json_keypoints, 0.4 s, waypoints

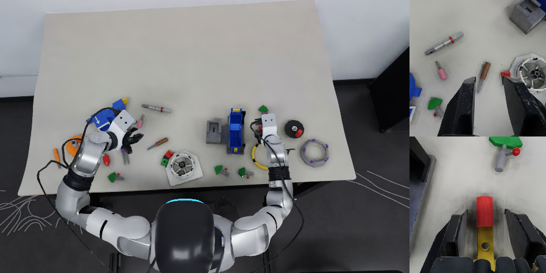R 379 -249 17, 64 7 -77, 12 -99 0, 36. L 311 167 200, 47 -47 -75, -71 -71 1, 25. Camera -10 -36 1051, 34 0 -94, -1 -100 -1
{"right": {"points": [302.6, -257.2, 109.0, 375.5, -220.9, 16.6, 382.1, -276.2, 16.9]}, "left": {"points": [254.3, 224.1, 289.6, 294.7, 151.4, 200.3, 326.4, 183.0, 200.1]}}

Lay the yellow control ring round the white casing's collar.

{"right": {"points": [303.0, -257.0, 109.3, 378.2, -236.4, 17.4, 381.0, -259.0, 17.4]}, "left": {"points": [254.2, 224.1, 289.7, 294.7, 151.3, 200.3, 326.4, 183.1, 200.1]}}
